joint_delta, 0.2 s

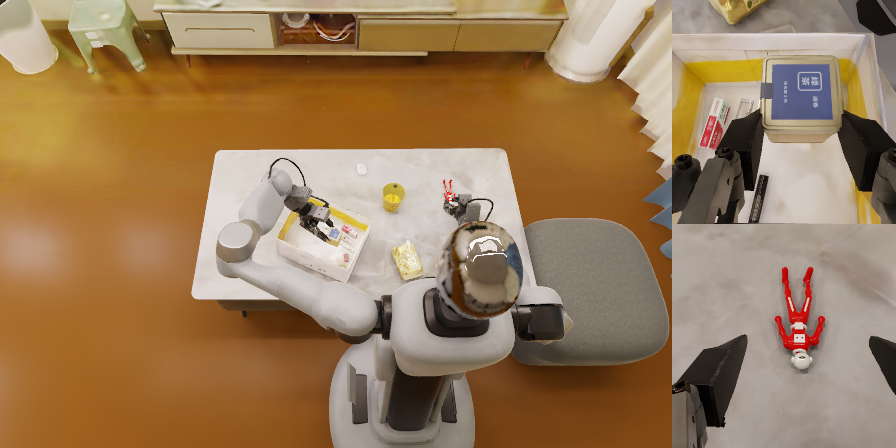R joints -51 62 0 85 43 -22 25, 617 -228 71, 82 0 -57, 0 -100 0, 78. L joints -22 -30 80 -74 -40 -26 76, 411 275 185, -27 -59 -76, -91 41 0, 46. Camera -263 254 1584, 45 0 -89, 0 -100 0

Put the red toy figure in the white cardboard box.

R500500500500500500500501 L485502519505494490501455
